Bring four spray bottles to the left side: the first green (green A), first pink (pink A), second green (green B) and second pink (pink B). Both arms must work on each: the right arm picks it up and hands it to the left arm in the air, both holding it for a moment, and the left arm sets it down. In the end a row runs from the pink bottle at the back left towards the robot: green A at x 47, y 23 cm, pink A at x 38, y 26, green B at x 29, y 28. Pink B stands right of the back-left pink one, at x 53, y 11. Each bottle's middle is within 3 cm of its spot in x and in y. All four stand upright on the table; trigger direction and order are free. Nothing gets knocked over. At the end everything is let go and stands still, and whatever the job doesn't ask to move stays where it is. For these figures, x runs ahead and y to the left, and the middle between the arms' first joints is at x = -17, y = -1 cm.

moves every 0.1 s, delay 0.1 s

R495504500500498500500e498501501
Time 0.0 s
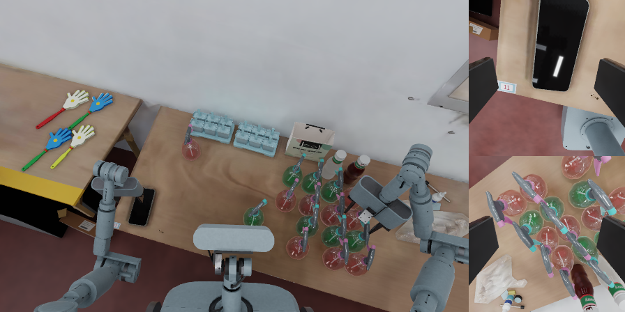C564 R606754318496599490431504573087e654744298 L402806354501600502600499498087e396786288

R480512502501492500500e493502504
R463523502503485499500e488503506
R451532498504479499500e484504508
R446536492504474500500e482505509
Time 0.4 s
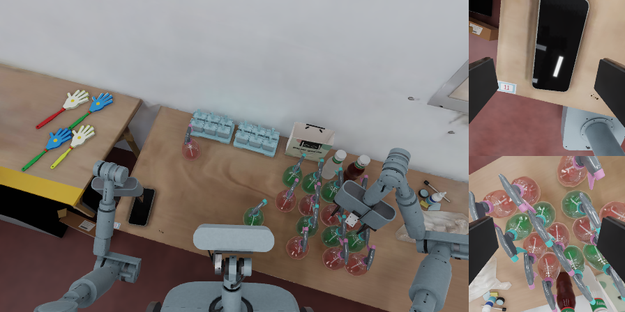C564 R595762319498600492420503561087e651745299 L402806354501600502600499498087e396786288

R447537487504473500500e481504509
R453534483504475500500e483503508
R464527483504479500500e486501507
R479516489502487500500e491500505
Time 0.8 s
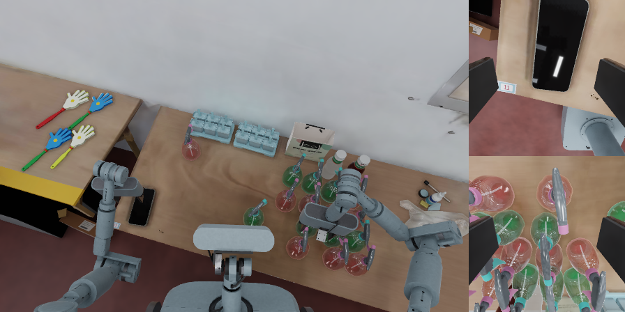C564 R574777313500600497404500527087e645747302 L402806354501600502600499498087e396786288

R492505497501495500500e496500503
R498499502
R499498502
R499498502
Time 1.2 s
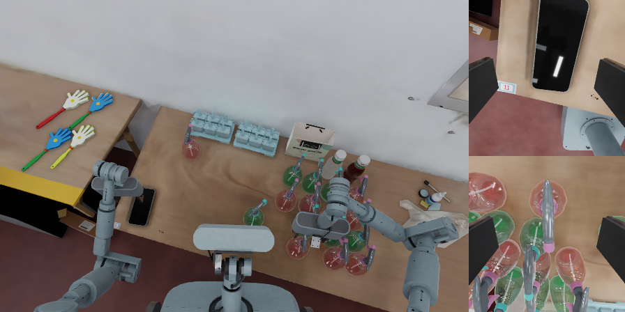C564 R570780311500600499402500518087e643747303 L402806354501600502600499498087e396786288

R499498503
R500499502
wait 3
R500515501e504507493
R500542502500498500500e512518480
R503549500499497499500e513520477
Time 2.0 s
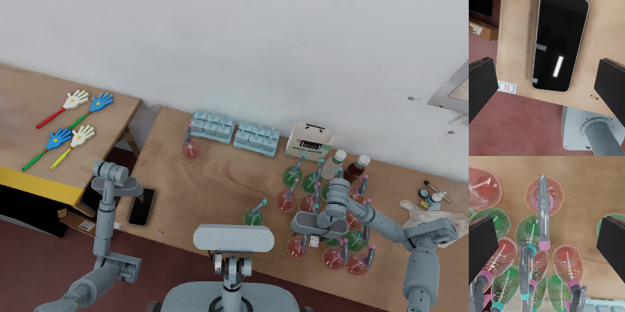C564 R569784313499600501402499517087e644748301 L402806354501600502600499498087e396786288

R504526498e507510487
R502506498
hold
hold
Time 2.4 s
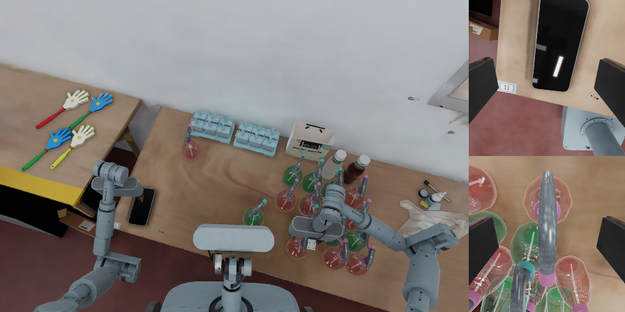C564 R570794312500600499401500515087e647753296 L402806354501600502600499498087e396786288

hold
R500500500500500500460
R500500500500500500460
R500500500500500500460
R500500500500500500460
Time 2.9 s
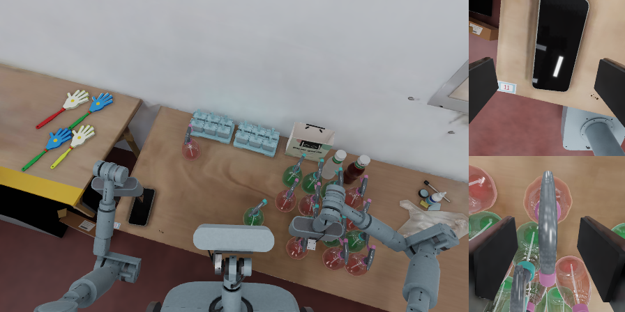C564 R570794312500600499401500515046e647753296 L402806354501600502600499498087e396786288

R500500501500500500460
R500500500500500500478
R500500500500500500487
R500500500500500500487
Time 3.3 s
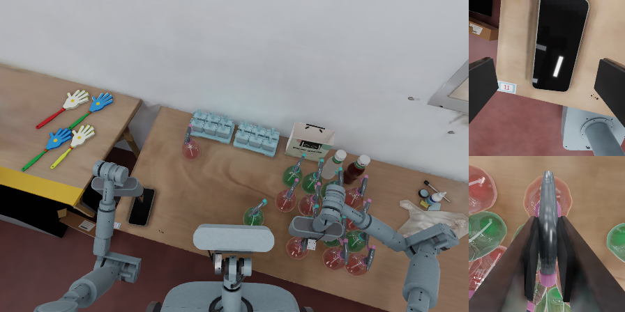C564 R570794312500600499401500515014e646752296 L402806354501600502600499498087e396786288

R500500500500500500487
R500488500
R500476500
R499468502
R498465502
R496464505501501501490e493474520
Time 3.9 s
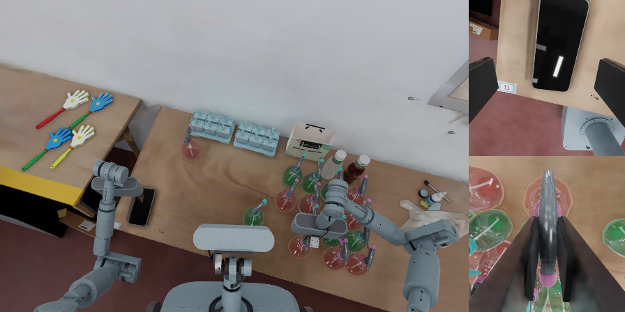C564 R571784312501600498401501516014e644748301 L402806354501600502600499498087e396786288

R494464507501503501490e492472520
R492467512500510500490
R488470516500517500490
R485472520501519500490
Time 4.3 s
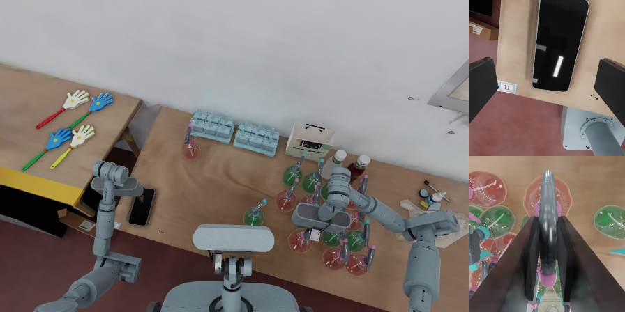C564 R568770316500600499404500527014e640739309 L402806354501600502600499498087e396786288

R483475521500518500490
R482477523500519500490e480481516
R482479524500519500490e481480514
R482480525501518500490
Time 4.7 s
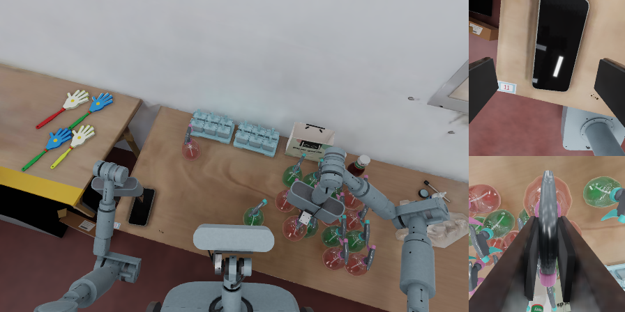C564 R562760325500600499416501554014e630732316 L402806354501600502600499498087e396786288

R481480524501519500490
R481480524500519500490
R481480524500519501490
R481480524500519501490
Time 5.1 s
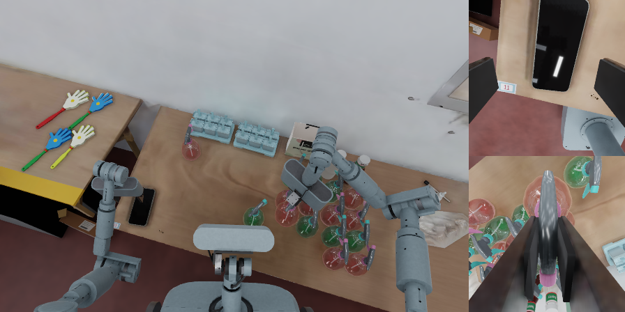C564 R554752336500600499434500576014e621726322 L402806354501600502600499498087e396786288

R482480524500519500490
R482480524500519500490
R481480524500518500490
R481480524500519500490
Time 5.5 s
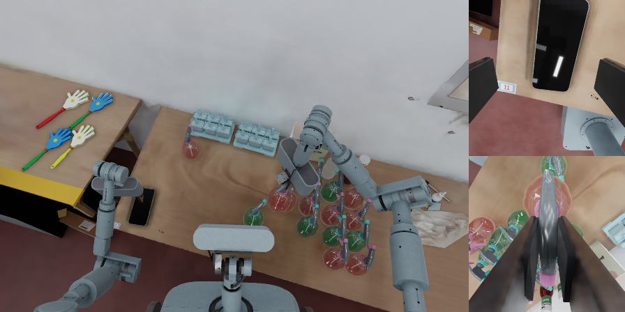C564 R547744347500600499459500591014e612719325 L402806354501600502600499498087e396786288

R481480524500519500490
R483482521500517500490
R484483519500516500490
R491490511500508500490
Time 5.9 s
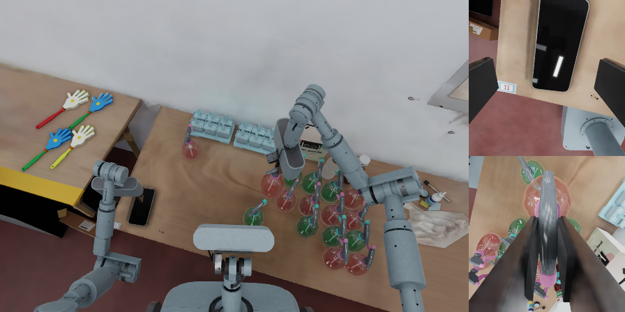C564 R541736357500600499486501599014e603711328 L402806354501600502600499498087e396786288

R497496503
hold
hold
L505500503501502499500e501500500
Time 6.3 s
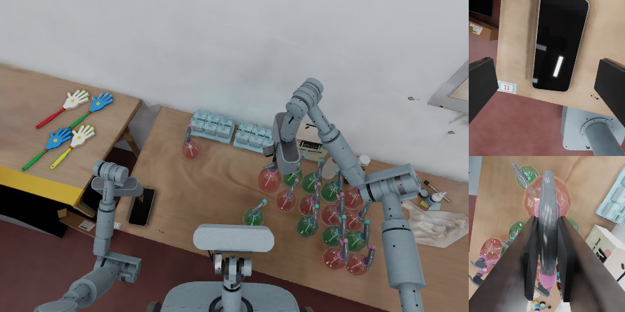C564 R539734359500600500490500599014e600709328 L402806354501600502600499498087e396786288

L521501512504509495500e504500501
L542500522508517491500e508501501
L563496529512524487500e512501501
L582490532516530483500e515501502
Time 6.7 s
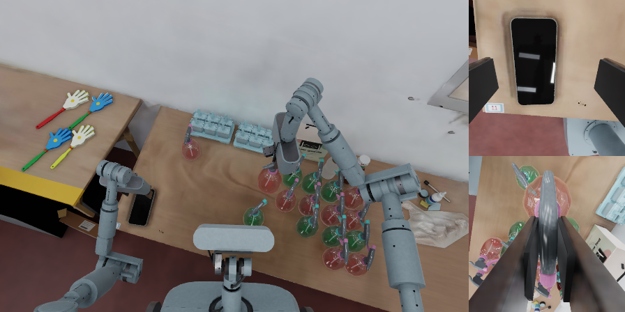C564 R539734359500600500490500599014e600709328 L415806361512599510597490480087e398786289

L599480529519533480500e517501501
L611468523522534477500e519500502
L616456514524533475500e520500501
L616444504524531474500e521500502
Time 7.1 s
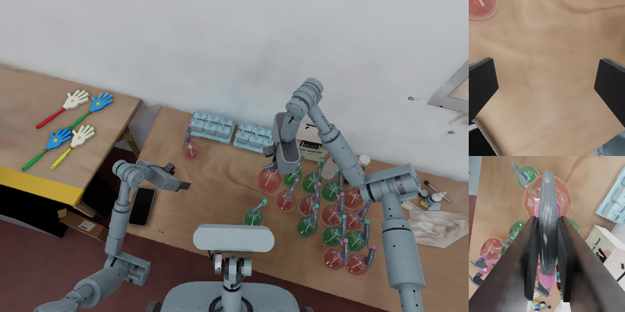C564 R539734359500600500490500599014e600708328 L459795371551583522569476431087e405786289

L609433494524528473500e521499502
L597426486524524473500e520499501
L581426480521519475500e518499500
L565430478518515477500e516499501
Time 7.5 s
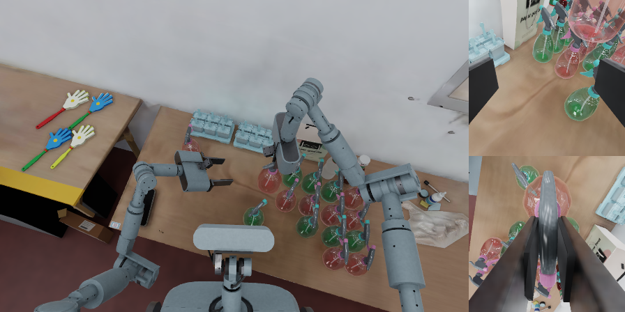C564 R539734359500600500490500599014e600708328 L499769368584551519531484406087e413786289

L548440480515511480500e514499500
L532455484510507486500e510499500
L517474491505504492500e506499500
L506490496502501497500e502500500
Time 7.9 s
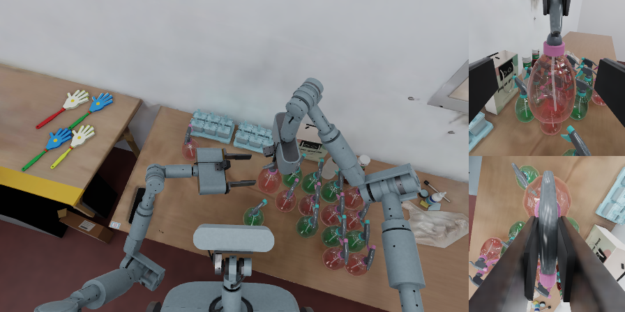C564 R539734359500600500490500599014e600708328 L521743359598519511511499401087e419785289

L501498499
hold
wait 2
L519501504e511497502
L553502507e532491505
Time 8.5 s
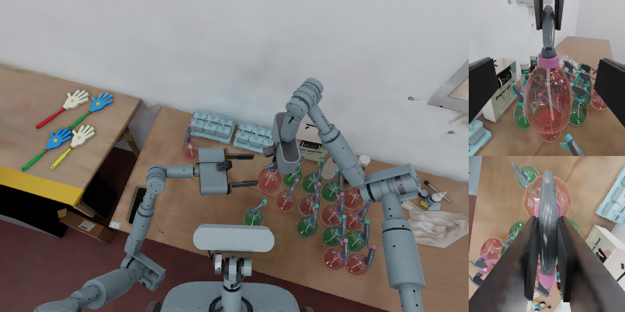C564 R539734359500600500490500599014e600708328 L523741358598517510511500401087e421785289

L561501504e537489505
L533499500e520494502
L508498499
hold
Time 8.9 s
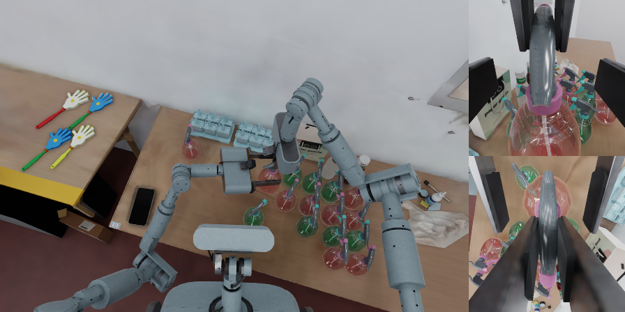C564 R539734359500600500490500599014e600708328 L541742359598517510510500401087e430782290

hold
hold
L500500500500500500460
L500500500500500500460
L500500500500500500460
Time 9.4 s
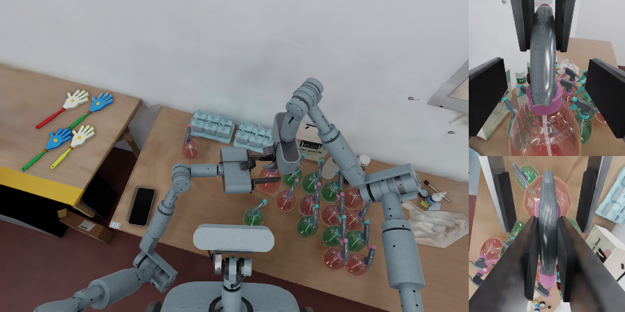C564 R539734359500600500490500599014e600708328 L541742359598517510510500401061e430782290

L500500500500500500460
L500500500500500500461
L500500500500500500471
L500500500500500500471
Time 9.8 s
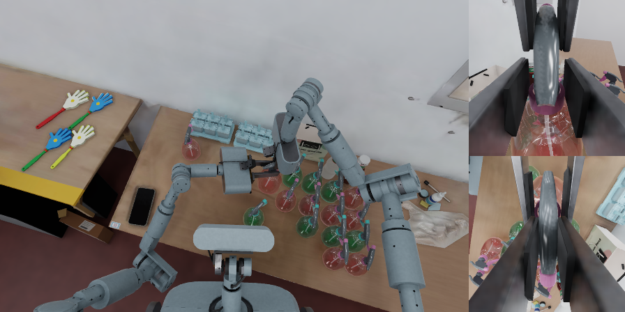C564 R539734359500600499490501599014e600708328 L541742359598517510510500401029e430782290

L500500500500500500471
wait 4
R500499500500500500540
R500498500500500500540
R500489500500500500530
R500480500500500500509
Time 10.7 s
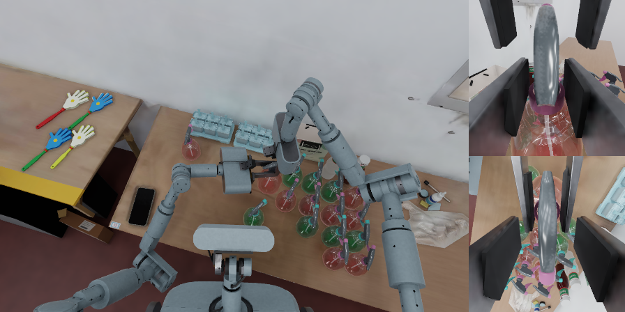C564 R539733359500600499490501599050e600707328 L541742359598517510510500401029e430782290

R499469500
R499462500
R499476500
R499493500
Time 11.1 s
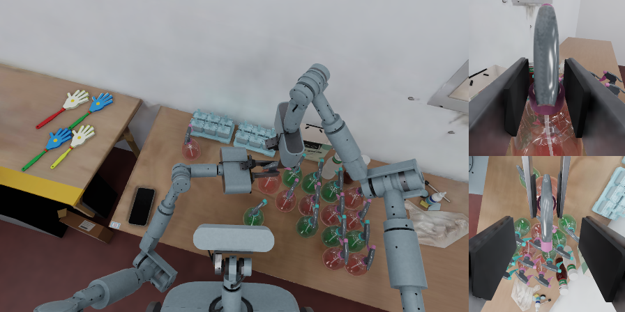C564 R539722359500600499490501599054e598699328 L541742359598517510510500401029e430782290

hold
hold
L496506508500498499490e497502498
L483523531499493497490e490508491
L464547557498485496490e482514483
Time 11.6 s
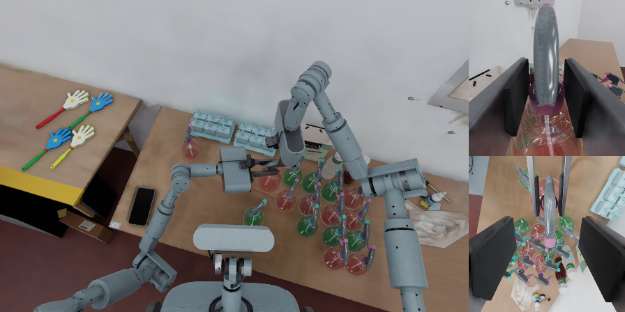C564 R539720359500600500490500599054e597698328 L539743362598515513513500401029e429783289

L442571575498478496490e475518476
L422590579498474499490e471519471
L406599573498472502490e471517470
L402596557499473504490e474515471
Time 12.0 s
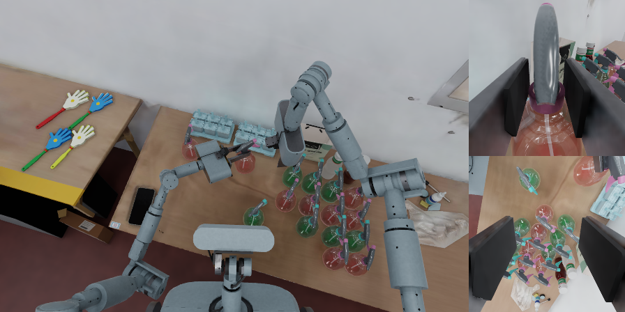C564 R539720359500600500490500599054e597698328 L513774395589512545545498411029e419789280

L413582537498478505490e479511476
L444552518498487504490e487506485
L477521506499495501490e494502495
L496504501
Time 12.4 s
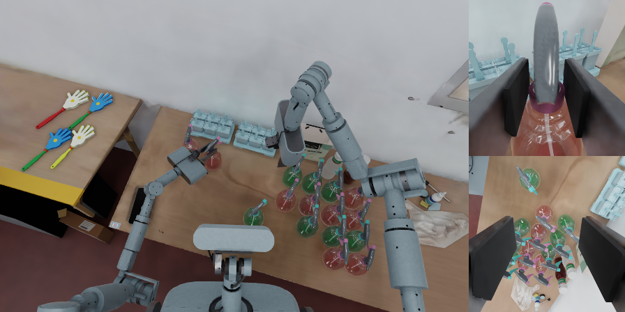C564 R539720359500600500490500599054e597698328 L484802410573518566567500426029e411794272

hold
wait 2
L500501500
L500502500
L500502500
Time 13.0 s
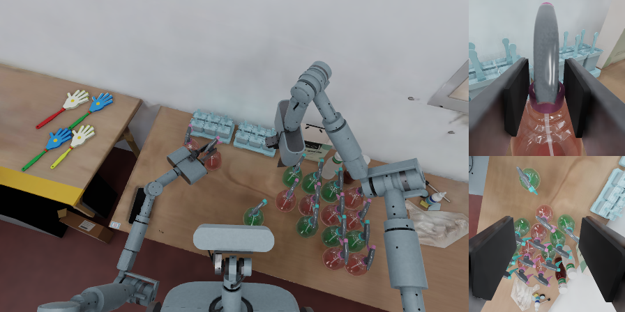C564 R539720359500600500490500599054e597698328 L484802410573517567568500426029e410794272

L500503500e488500502
L500503500e486500502
L500500500
L500500500
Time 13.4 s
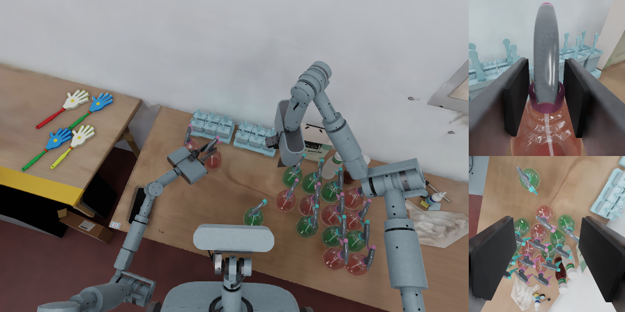C564 R539720359500600500490500599054e597698328 L484802411573516567568499426029e407794273

hold
hold
R498514500501497500500e502510500
R494550499501489499500e507534500
R488590492501478498500e511560497
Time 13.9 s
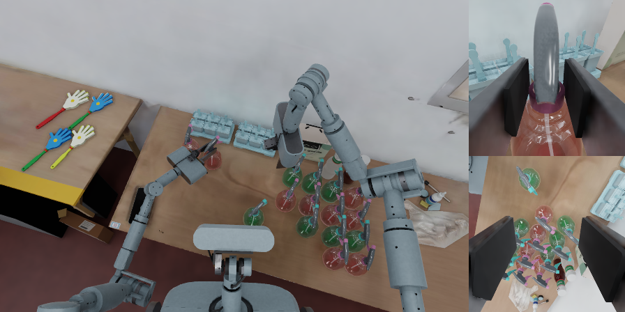C564 R538725359500600500485500599054e598703328 L484802411573516567568499426029e407794273

R485615477500470498500e514576490
R484617460498468499500e515577483
R485599452497471500500e513566481
R490562462498481501500e509542485
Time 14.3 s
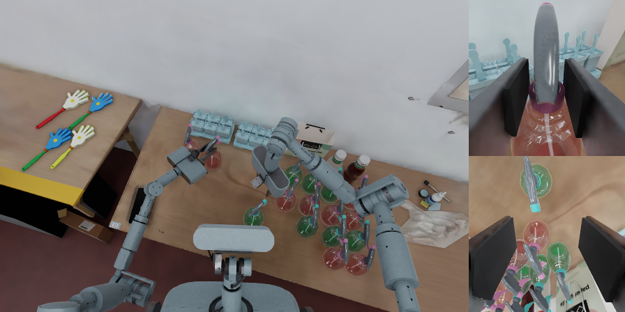C564 R531770348501600501445500584055e603729324 L484802411573516567568499427029e407794273

R497525482499493501500e504517493
R501505496
hold
hold
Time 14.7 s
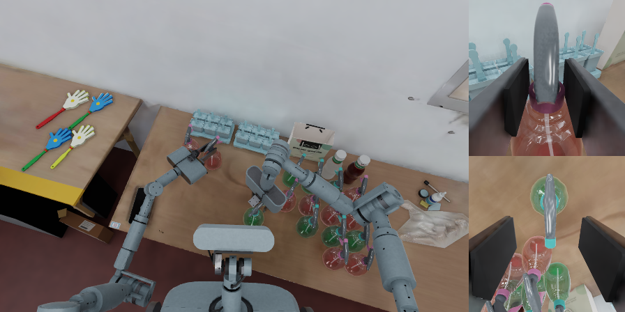C564 R529781341500600499436500577055e605739320 L484802411573516567568499426029e407794273

hold
R498514501e500506497
R496540500500499500500e502518492
R497545498e503521490
R500524497e501511495
R500505499
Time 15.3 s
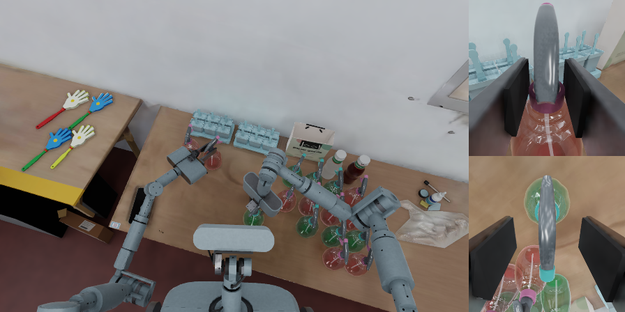C564 R527793341499600500435500576055e606744318 L484802411573516567568499427029e407794273

hold
hold
hold
R500500500500500500460 L500500500500500500539
R500500500500500500460 L500500500500500500539
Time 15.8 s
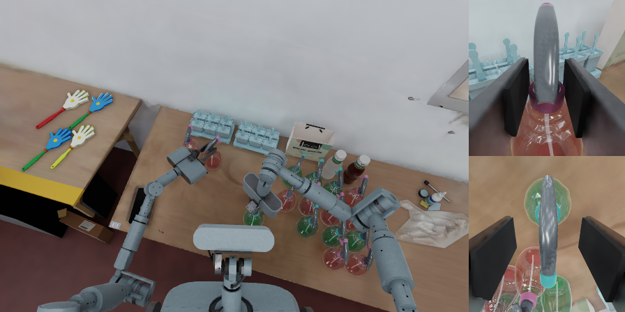C564 R527794341500600499435500576047e606745317 L484802411573516567568499426033e407794273

R500500500500500500461 L500500500500500500530
R500500500500500500480 L500499500500500500509
R500500500500500500487
R500500500500500500487
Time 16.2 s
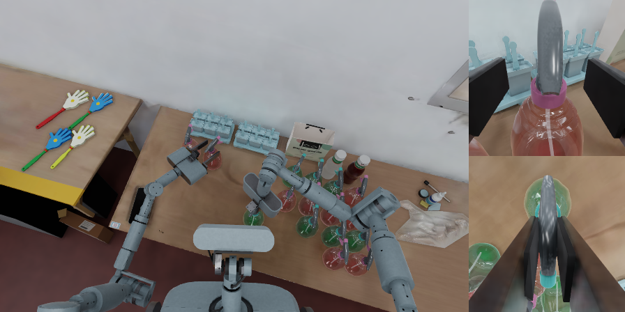C564 R528794341500600499435500576014e606745317 L484802411573517567568499426068e407794273

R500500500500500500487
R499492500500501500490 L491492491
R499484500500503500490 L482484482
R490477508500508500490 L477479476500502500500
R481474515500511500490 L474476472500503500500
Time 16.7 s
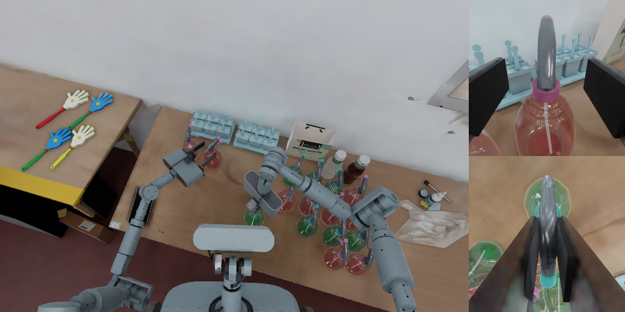C564 R527790342500600499438500579014e604742319 L479798405573517566567499426068e404795269

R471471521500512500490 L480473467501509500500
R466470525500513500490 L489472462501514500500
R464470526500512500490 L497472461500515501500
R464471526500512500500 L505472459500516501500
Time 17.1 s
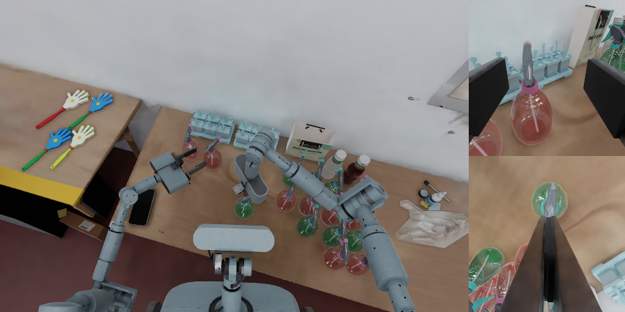C564 R516778352500600499454501589000e590733322 L472787391583517554555499416068e390794266

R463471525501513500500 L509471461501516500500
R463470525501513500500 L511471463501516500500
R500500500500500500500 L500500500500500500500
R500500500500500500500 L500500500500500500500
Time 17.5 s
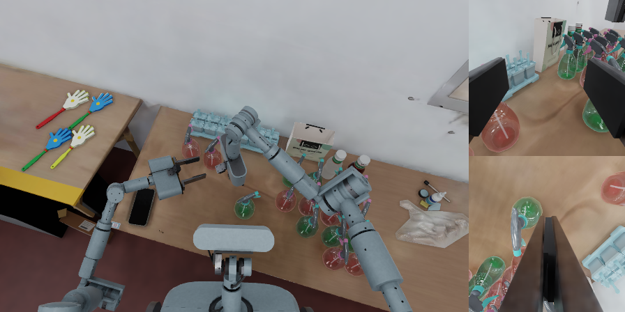C564 R503767361500600500468500595000e574721324 L475776377591517537538500407068e381792269

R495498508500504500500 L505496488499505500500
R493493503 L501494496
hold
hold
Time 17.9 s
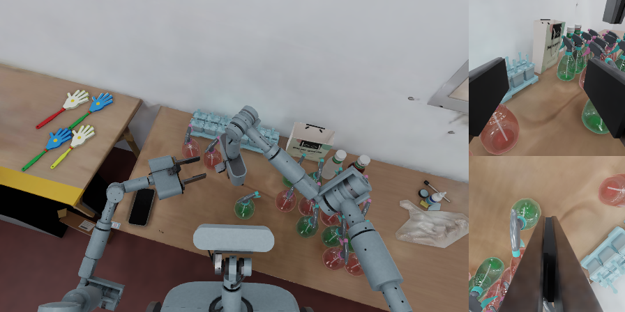C564 R502767363499600501470499595000e574720324 L476775376592516535535500406068e381792269

hold
R500499500500500500540
R500498499500500500540
R500499500500500500540
R500500500500500500521
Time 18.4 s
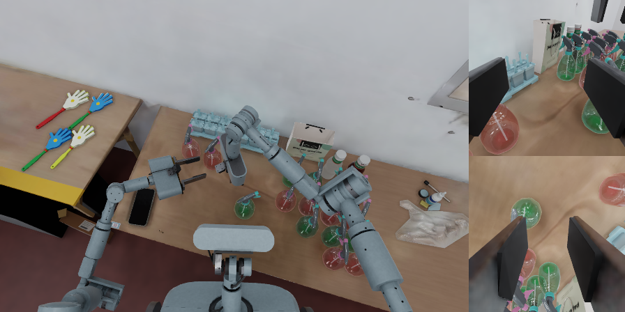C564 R503767362499600500470500595042e574720324 L475775376592516535535499406068e381792269

R500500500500500500506
hold
hold
R504504498e504505500
R516514492500499500500e516519500
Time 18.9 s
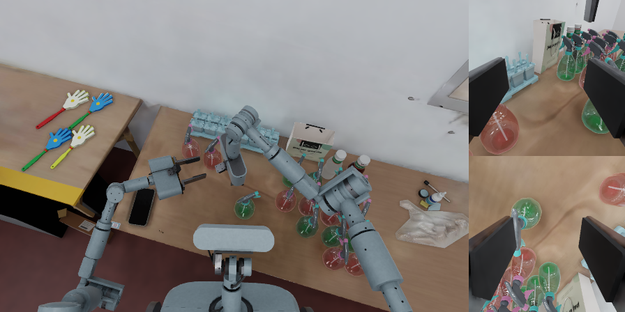C564 R503767362499600500470500595055e575722324 L475775376592516535535499406068e381792269

R529524485499498500500e531534498
R537531479499498500500e538542495
R536529477500498500500e537540492
R525521483e526527493
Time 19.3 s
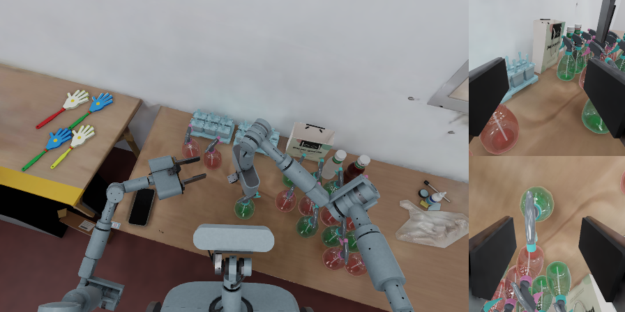C564 R515777355500600500468500595055e586733322 L475775376592516535535499406068e381792269

R511509493e511511497
R502502499
hold
hold
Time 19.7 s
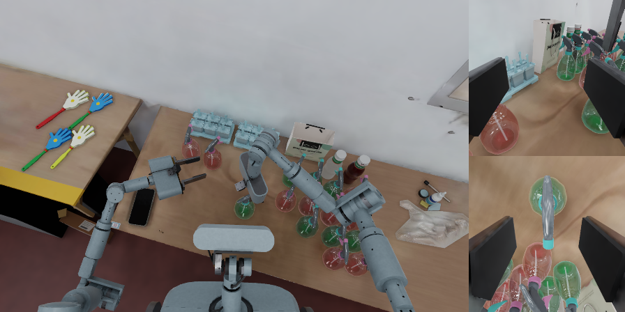C564 R519781352500600500467500594055e591740320 L475775376592516535535499406068e381792269

hold
R499514500e502507497
R498540500e505519492
R499546498499499500500e505522490
R501525498e503512494
R501506499
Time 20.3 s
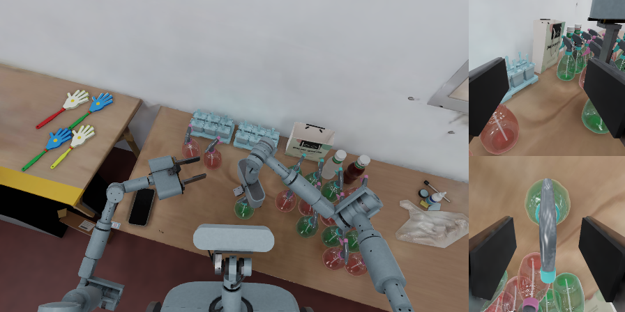C564 R518793351499600499466500594055e592745318 L475775376592516535535499406068e381792269

hold
hold
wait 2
R500500500500500500460
R500500500500500500460
